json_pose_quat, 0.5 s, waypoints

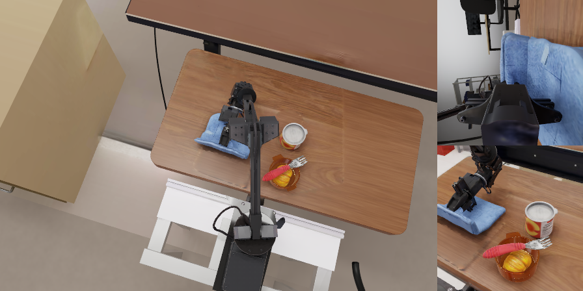R 225 126 52, -97 12 -23, 22 -5 -97, 9. Camera -62 73 1024, 27 7 -96, 23 -97 0
{"arm": {"position": [0.225, 0.126, 0.052], "rotation": [0.462, -0.593, -0.512, 0.416], "gripper": 0.009}}

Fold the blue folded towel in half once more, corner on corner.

{"arm": {"position": [0.207, 0.127, 0.068], "rotation": [0.463, -0.599, -0.512, 0.406], "gripper": 0.007}}
